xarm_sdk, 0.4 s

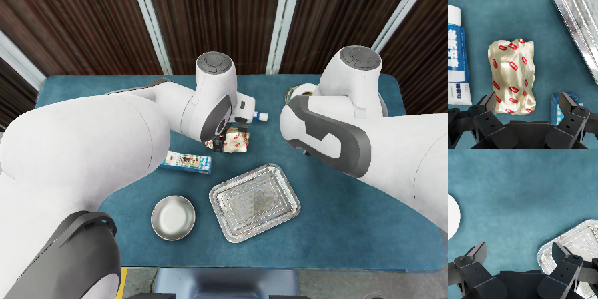R 522 -249 141, 0 0 -100, -99 14 0, 85. L 549 -4 93, -1 -3 -100, -99 16 1, 85. Camera 195 -28 834, 38 2 -92, 2 -100 -2
right.set_servo_cartesian([521.6, -249.5, 141.3, 179.8, 0.1, -98.2])
right.set_gripper_position(849)
left.set_servo_cartesian([548.8, -3.7, 93.3, 179.6, -1.7, -98.9])
left.set_gripper_position(846)

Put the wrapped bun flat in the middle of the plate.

right.set_servo_cartesian([521.7, -249.5, 141.3, 179.8, 0.1, -98.1])
right.set_gripper_position(850)
left.set_servo_cartesian([564.3, -21.7, 78.8, 179.8, -0.1, -97.9])
left.set_gripper_position(847)
